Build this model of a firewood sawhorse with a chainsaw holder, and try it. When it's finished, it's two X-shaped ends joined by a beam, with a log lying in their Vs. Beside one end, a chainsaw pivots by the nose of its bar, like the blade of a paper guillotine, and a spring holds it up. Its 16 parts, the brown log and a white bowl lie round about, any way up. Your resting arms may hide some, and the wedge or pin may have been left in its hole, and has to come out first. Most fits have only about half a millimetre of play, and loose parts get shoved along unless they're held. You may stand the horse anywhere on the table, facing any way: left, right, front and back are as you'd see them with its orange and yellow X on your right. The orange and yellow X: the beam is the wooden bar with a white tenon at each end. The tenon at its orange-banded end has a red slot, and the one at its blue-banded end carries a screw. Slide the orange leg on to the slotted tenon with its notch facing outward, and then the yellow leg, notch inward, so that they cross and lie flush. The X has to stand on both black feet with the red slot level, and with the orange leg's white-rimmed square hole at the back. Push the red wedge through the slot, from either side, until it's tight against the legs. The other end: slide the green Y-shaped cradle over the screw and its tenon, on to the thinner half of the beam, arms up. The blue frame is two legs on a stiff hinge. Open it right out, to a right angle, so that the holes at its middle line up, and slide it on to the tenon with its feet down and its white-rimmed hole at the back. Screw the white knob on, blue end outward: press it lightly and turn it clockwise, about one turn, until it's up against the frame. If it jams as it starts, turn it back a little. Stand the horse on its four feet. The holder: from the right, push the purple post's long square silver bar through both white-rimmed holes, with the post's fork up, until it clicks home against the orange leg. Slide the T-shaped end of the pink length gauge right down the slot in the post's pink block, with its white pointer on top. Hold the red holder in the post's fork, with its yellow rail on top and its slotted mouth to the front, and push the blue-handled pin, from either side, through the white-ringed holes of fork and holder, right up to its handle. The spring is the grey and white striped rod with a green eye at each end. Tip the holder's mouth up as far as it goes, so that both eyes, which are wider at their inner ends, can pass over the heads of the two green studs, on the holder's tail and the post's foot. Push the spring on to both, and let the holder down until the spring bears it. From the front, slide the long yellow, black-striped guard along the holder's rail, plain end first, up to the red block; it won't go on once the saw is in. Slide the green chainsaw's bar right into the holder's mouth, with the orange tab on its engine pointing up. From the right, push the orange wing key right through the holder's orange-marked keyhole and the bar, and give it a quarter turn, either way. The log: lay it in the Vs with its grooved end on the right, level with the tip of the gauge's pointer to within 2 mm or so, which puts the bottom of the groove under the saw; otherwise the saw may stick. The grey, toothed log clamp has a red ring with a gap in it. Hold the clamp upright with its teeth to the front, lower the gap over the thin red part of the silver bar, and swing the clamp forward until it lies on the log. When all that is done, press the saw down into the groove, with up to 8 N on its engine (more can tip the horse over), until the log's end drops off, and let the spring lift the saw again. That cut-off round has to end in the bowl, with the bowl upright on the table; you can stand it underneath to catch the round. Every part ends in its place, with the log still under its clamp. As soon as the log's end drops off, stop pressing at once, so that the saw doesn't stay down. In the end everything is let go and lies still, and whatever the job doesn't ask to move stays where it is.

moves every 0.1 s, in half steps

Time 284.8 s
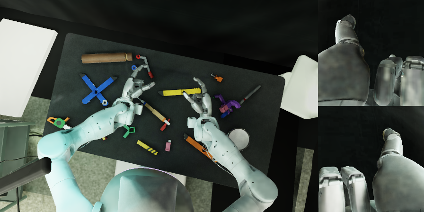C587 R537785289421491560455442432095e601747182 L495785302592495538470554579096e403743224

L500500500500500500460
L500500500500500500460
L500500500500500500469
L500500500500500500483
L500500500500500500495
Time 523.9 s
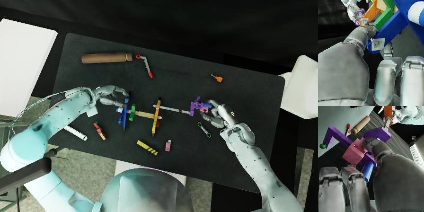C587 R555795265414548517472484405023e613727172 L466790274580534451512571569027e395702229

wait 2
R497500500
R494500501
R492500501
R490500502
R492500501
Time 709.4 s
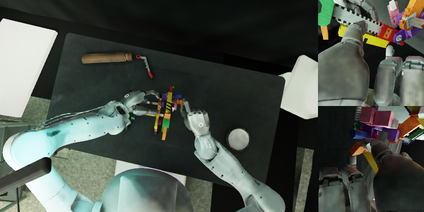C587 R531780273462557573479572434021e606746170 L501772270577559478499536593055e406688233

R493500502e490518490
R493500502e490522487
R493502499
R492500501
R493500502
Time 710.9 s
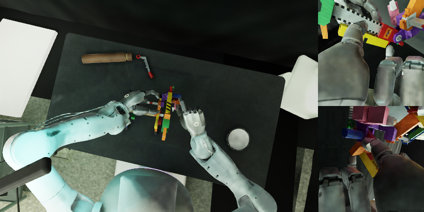C587 R527780273463557573479572434021e601754167 L501772270577559478499536593055e406688233

hold
R497498500
R494500501
R493500502
R492500501
R492500501e488518493
R493500502e488518490
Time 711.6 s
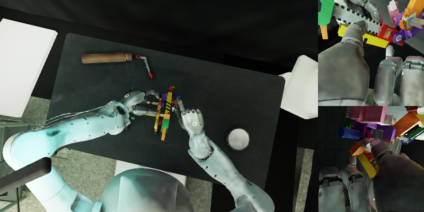C587 R525780274463557573479572434021e600756166 L501772270577559478499536593055e406688233

hold
hold
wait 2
R500498500486500502490
R500498500472500506490
R502498501469500506490
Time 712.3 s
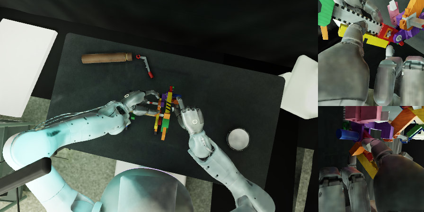C587 R524780274461565565477561424021e600755167 L501772270577559478499536593055e406688233

R502498501469500503490
R500498500469500503490
R500498500469500506490
R502498501469502506490e494506508
R502498501469500503490e490510510
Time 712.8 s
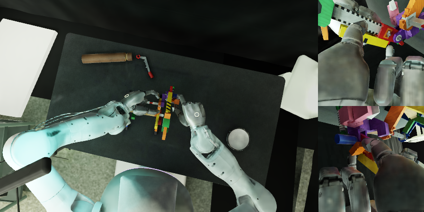C587 R525780274458580543474535410021e601754170 L501772270577559478499536593055e406688233

R500498500469500506490
R500498500469502506490
R499498502469500503490
R499498502471500505490
R499498502469500506490
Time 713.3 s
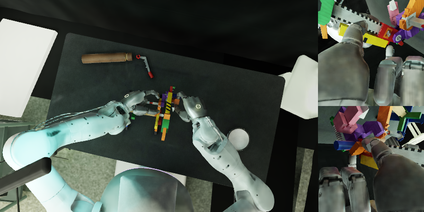C587 R524780274454587518473505404021e599753177 L501772270577559478499536593055e406688233

R499498502468500505490
R499498502468500505490
R499498502469500506490
R500498500469500506490
R502498501469502503490e542368562
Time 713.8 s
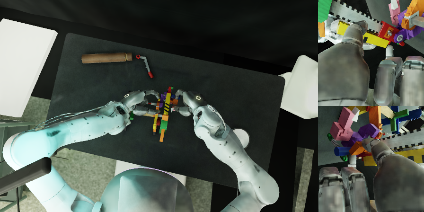C587 R523780273448585490474474407021e600743188 L501772270577559478499536593055e406688233

R511498506470504502490e517400549
R506498505471502505490
R502498504469500506490
R500498503469500503490
R500498503469500503490e482448539
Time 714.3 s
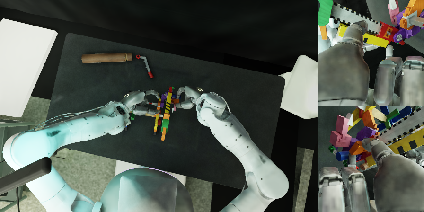C587 R524780273445576466475446420021e600726199 L501772270577559478499536593055e406688233

R502498504471500505490
R502498501485500503490
Re498488506
Re499490504
hold
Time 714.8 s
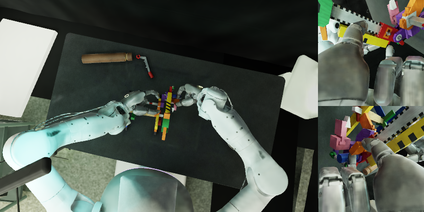C587 R524780274444572459476438425021e597721203 L501772270577559478499536593055e406688233

hold
hold
R500500500500500500514
R498498499500500500511
R512476504500498500507
R528456510502496501500e504448501
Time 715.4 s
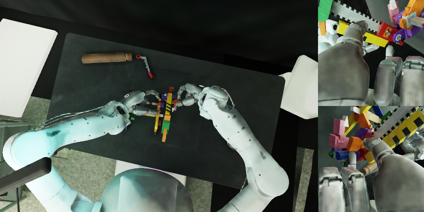C587 R526777274444571458477438425025e598719202 L501772270577559478499536593055e406688233

R518470497503494503500e508446496
R502490481503492503500
R497500475502492501500
R500498474503494500500
R498498473502494501500e509470489
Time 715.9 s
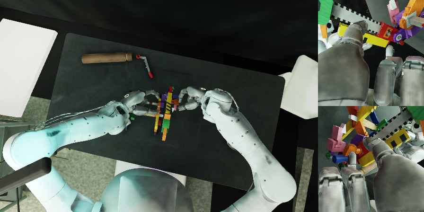C587 R527774269445572456483440422025e601712200 L501772270577559478499536593055e406688233

R499498476503494503500e506466492
R500498487
R500500487500496500500
R498498483502494501500
R500500484
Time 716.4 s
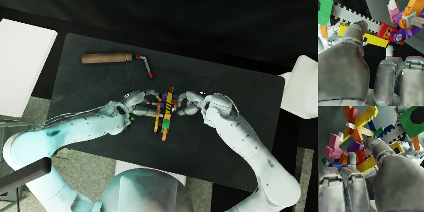C587 R526773264446571455488441420025e602708198 L501772270577559478499536593055e406688233

R501500486502496501500e501476496
R498500486e500472497
R497498488502496501500
R499500489
R500500490500496500500
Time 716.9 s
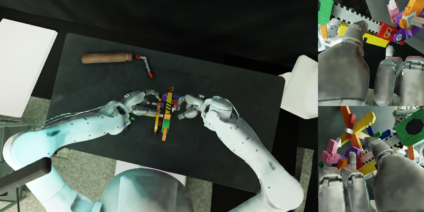C587 R525773261447571454492442419025e603705197 L501772270577559478499536593055e406688233

R500500490
R500500490503498500500
R502500491e500484497
R501498493500498500500e498482499
R498498493
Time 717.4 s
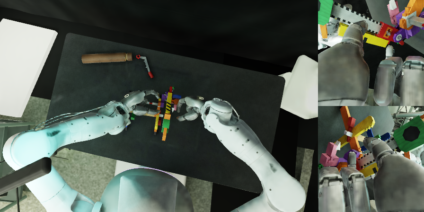C587 R525773259448572454493443418025e603703196 L501772270577559478499536593055e406688233

R498500493
R499500494502498501500
R501500493
R501500493500498500500
R501500493
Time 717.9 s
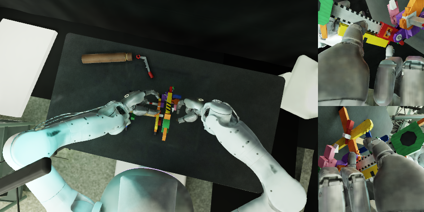C587 R525772257448572454495443418025e604703195 L501772270577559478499536593055e406688233

R501500493502496501500
R501502493e498488499
R499502492e498486499
R498498496
hold
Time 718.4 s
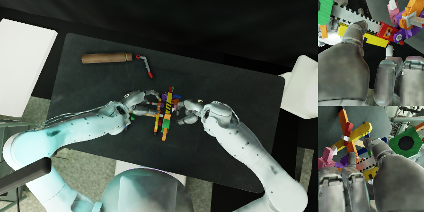C587 R525772255449572453497444417025e604701194 L501772270577559478499536593055e406688233

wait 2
L499500504e500500500
L497504516506502502500e500506503
L496508530512504504500e499514504
L489512545518506507500e501520506
L484516559524506509500e499526507
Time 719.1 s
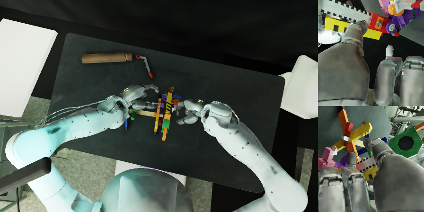C587 R525772255449572453497444417025e604701194 L499774279574565482501525597055e406691234

L479522568527506511500e499532507
L469528577529508515500e499536507
L456534583529508518500e499540507
L446540587530504524500e498542506
L433546590532504528500e499544504
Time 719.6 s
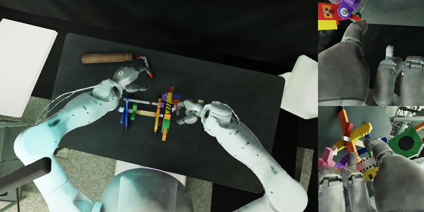C587 R525772255449572453497444417025e604701194 L488783302560580499506496600055e405702235

L419550589529502531500e497546503
L408554583526500534500e497546500
L397554577525500536500e497544497
L388554569521498538500e495544496
L386552559518496538500e497540495
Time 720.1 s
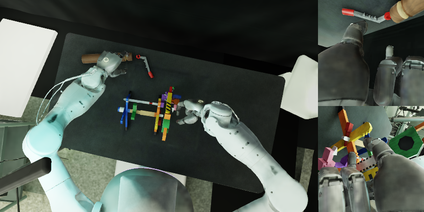C587 R525772255449572453497444417025e604701194 L460797324529593521512475596055e405714235

L386548549515496535500e497536495
L390542538512496533500e497532495
L402534526509496530500e495528493
L418528519506496525500e497522495
L439520512503496518500e498516496
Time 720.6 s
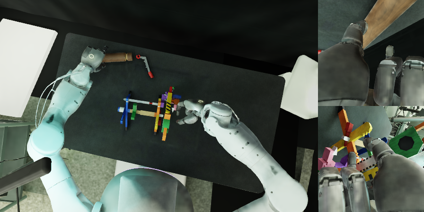C587 R525772255449572453497444417025e604701194 L434806332502595530516470594055e404721234

L465510505502498510500e500508497
L488504503e498502499
hold
hold
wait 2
L498508499
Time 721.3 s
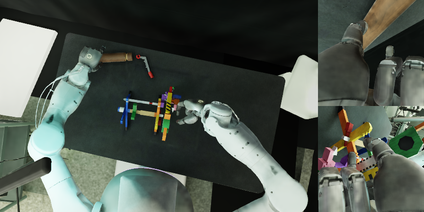C587 R525772255449572453497444417025e604701194 L431808333499595531517470594055e404723234

L498514499
L500512500
L502510501
L503512500
L501510498
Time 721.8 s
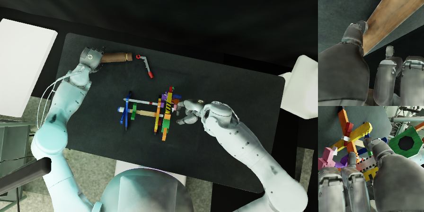C587 R525772255449572453497444417025e604701194 L430811333499595531517470594055e406725234

L500508500
L500508500
L502508501
L502508501
L501508498
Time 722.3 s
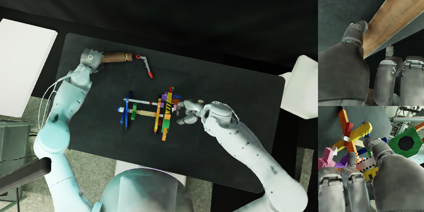C587 R525772255449572453497444417025e604701194 L430813333499595531517470594055e407727234

L500506500
L502504501
L502506501
L500506500
L500506500
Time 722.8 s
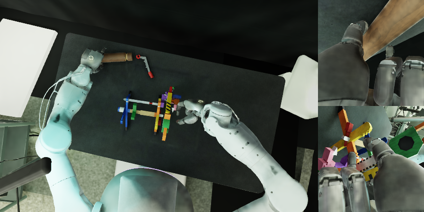C587 R525772255449572453497444417025e604701194 L430815333499595531517470594055e408728234

L500508500
L501508498
L502506501
L502502501498500499460
L501500498498500499460
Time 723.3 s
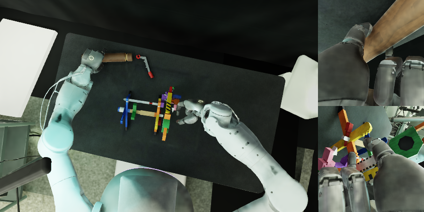C587 R525772255449572453497444417026e604701194 L431816333499595530517470594042e409730234

L500500500500500500462
L499500502500500500462
L499498502500500500462
hold
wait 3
L500454500
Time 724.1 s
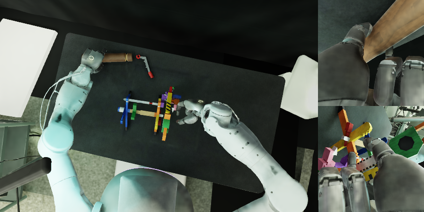C587 R525772255449572453497444417026e604701194 L431815332499595530517471594042e408728234

L500410500
L493392505
L496396502
L497440503
L497486503
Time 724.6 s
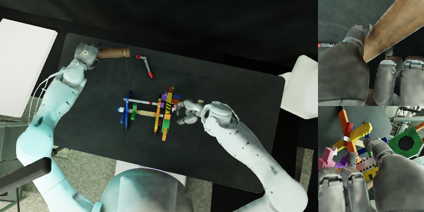C587 R525772255449572453497444417026e604701194 L431794333499595530517470594042e398714231

hold
hold
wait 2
L504502495498500499490e497502497
L512510479495498493490e488506490
L521516461489494488490e477512481
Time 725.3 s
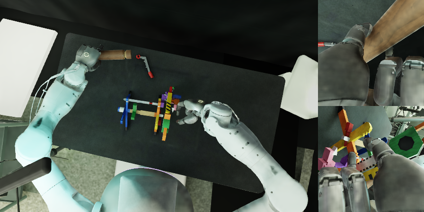C587 R525772255449572453497444417026e604701194 L432795330501596529516472595042e397714231

L528514446486494486490e466516472
L533502437485494483490e458516463
L532486431485492483490e453514457
L527466432489494488490e450512450
L519446435493496492490e450508444
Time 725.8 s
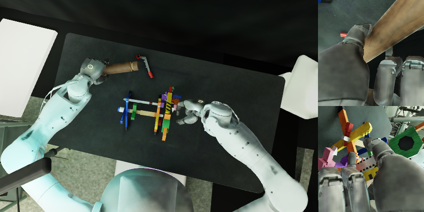C587 R525772255449572453497444417026e604701194 L442791311514598515507484598042e385718219

L509428438497498495490e451500440
L499418440502498501490e455494438
L493414445506498505490e461488440
L486418448508500509490e465484444
L484424453510502513490e473482450
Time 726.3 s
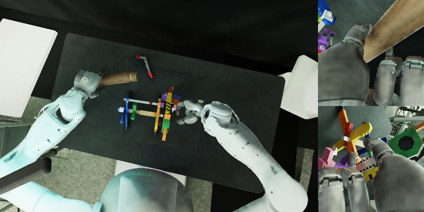C587 R525772255449572453497444417026e604701194 L442769295511598519507480598042e374716204

L484438462510502513490e480482461
L487454472508500512490e485486470
L493474484504500508490e493492484
L498492493e497496495
hold
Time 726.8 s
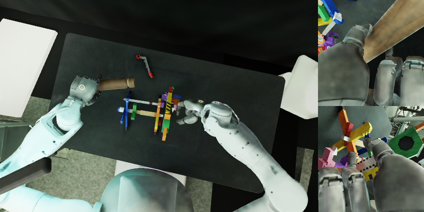C587 R525772255449572453497444417026e604701194 L440760290504597524510476597042e371714198

hold
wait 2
L538524472495508503490e507514511
L620572404485528509490e519548533
L667592349481540511490e533576542
L627560371488532506490e527568527
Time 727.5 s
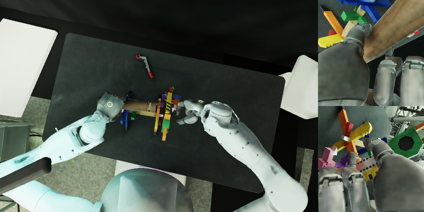C587 R525772255449572453497444417026e604701194 L464774268502599514530486594042e375723204

L549520445496514499490e512530507
L506502492
hold
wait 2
L506510499
L512520497500500503490
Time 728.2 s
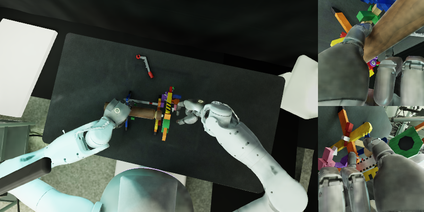C587 R525772255449572453497444417026e604701194 L469776264502599513534487593042e377727205

L515522497
L514520498
L508512499
L508508499
L511512499
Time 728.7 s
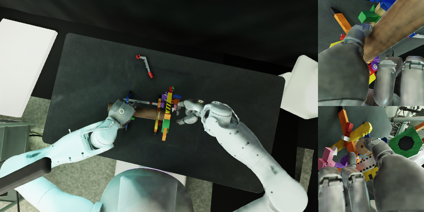C587 R525772255449572453497444417026e604701194 L472780264501599513534487593042e379731207

L512512497e513528500
L512508497e513530500
L512510497
L511508499
L510506498
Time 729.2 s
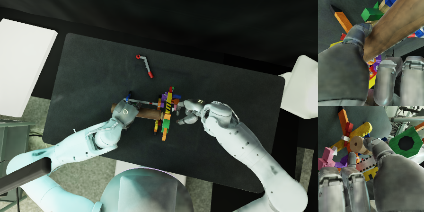C587 R525772255449572453497444417026e604701194 L475783263501599513534487593042e382736207

L508506499
L507506501e511524496
L507506498e512528494
L508506496
L507504501
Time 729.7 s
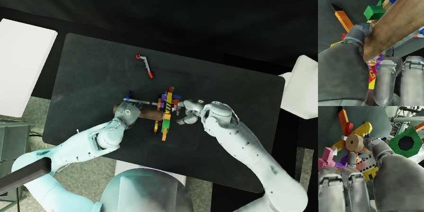C587 R525772255449572453497444417026e604701194 L477784263501599513534487593042e384740207

L506504499
L503502500
L503502500e510526490
L506504499e514532488
L508506496
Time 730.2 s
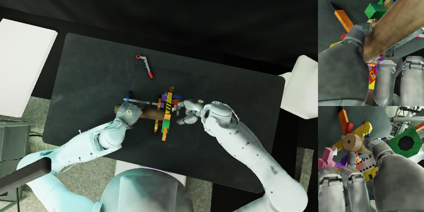C587 R525772255449572453497444417026e604701194 L478785263501599513534487593042e386745205

L507504498
L506504499
L506504499e513522493
L506504499e515526491
L505504497
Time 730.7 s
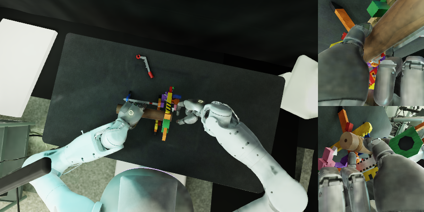C587 R525772255449572453497444417026e604701194 L480786263501599513534487593042e388749204

hold
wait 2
L500502500
L500506500500498503490
L500508500
L500508500e506518487
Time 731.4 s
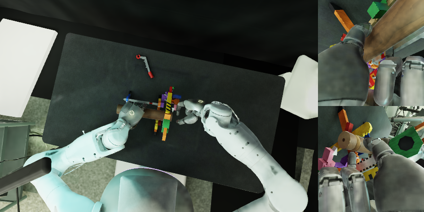C587 R525772255449572453497444417026e604701194 L480787263500599513533487594042e389750204

L500508500e507520485
L501506498
L500500500
hold
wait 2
R511502493503500497492 L498502499500500500516
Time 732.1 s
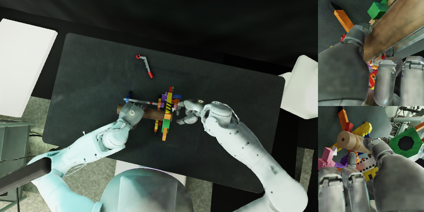C587 R525772255449572453496444417025e604701194 L480787262500599513533487594042e390752203

R520506488505502497492 L498502496500500500516
R518504491505502497500 L500488497500500500512
R509502495 L501476498
R507502498 L501472498e510512498
R508502496504500498500 L501474498e511514496
